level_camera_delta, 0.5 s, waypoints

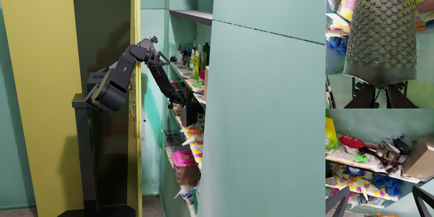R 12 299 1470, 92 37 13, 24 -27 -93, 99. L 142 629 1815, 68 39 -62, 65 6 76, 14. Camera 758, 0 34 94, 100 0 0

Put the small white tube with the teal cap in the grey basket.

L502500499503499501511
